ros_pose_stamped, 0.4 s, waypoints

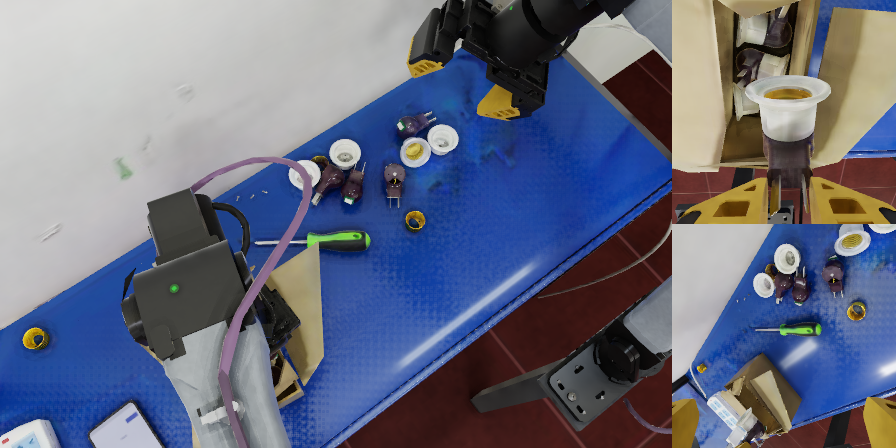R 355 -167 292, 30 34 -89, -68 -58 -45, 82. L 268 159 194, 2 -7 -100, 5 -100 7, 17. Camera 129 149 816, 30 -21 -93, -58 -82 0
right_pose: {position: {x: 0.3550, y: -0.1671, z: 0.2923}, orientation: {x: -0.885, y: 0.403, z: -0.068, w: 0.222}}
right_gripper: {position: 0.0821}
left_pose: {position: {x: 0.2679, y: 0.1590, z: 0.1940}, orientation: {x: 0.999, y: 0.024, z: 0.007, w: 0.035}}
left_gripper: {position: 0.0165}

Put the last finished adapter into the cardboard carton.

right_pose: {position: {x: 0.3651, y: -0.1677, z: 0.2895}, orientation: {x: -0.884, y: 0.402, z: -0.074, w: 0.227}}
right_gripper: {position: 0.0822}
left_pose: {position: {x: 0.2560, y: 0.1785, z: 0.1895}, orientation: {x: 0.999, y: -0.046, z: 0.013, w: -0.014}}
left_gripper: {position: 0.0004}
